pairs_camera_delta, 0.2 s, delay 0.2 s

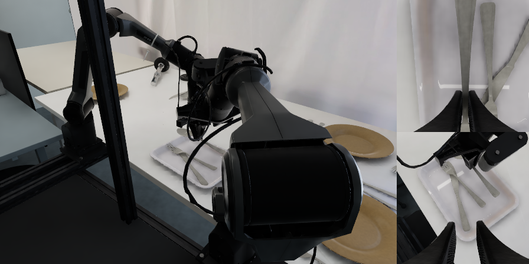R 25 -26 630, -15 33 93, 97 -12 20, 20. L 0 12 864, 2 90 44, -66 35 -67, 6. Camera 510, 0 -87 -49

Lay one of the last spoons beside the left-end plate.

R: rotation rx=+0.0 ry=+0.0 rz=-0.1 | L: position x=+2 y=-8 z=-3 rotation rx=+0.4 ry=+0.4 rz=-0.4 grip=-6
